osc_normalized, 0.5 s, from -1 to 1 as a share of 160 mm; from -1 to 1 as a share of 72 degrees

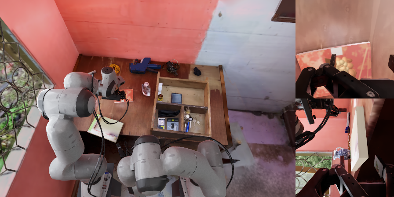R 181 182 25, 87 49 -1, 0 -1 -100, 55. L 536 229 39, 0 0 -100, 10 99 0, 88. Camera -134 -18 1224, 49 1 -87, 1 -100 0

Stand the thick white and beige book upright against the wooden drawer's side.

[0.000, 0.000, 0.000, 0.000, 0.000, 0.000, -0.27, 0.376, -0.093, -0.017, -0.001, -0.003, 0.073, -1.00]
